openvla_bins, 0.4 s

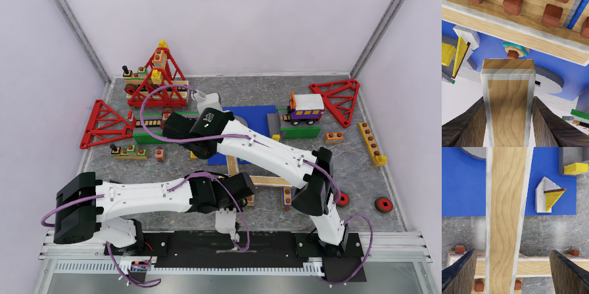R 16 -24 731, 25 -30 92, 93 -18 -31, 54. L 43 110 778, 35 9 93, -93 12 33, 31. Camera 850, -3 -49 -87

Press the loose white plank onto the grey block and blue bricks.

119 129 129 137 128 125 162 128 128 128 128 128 128 51
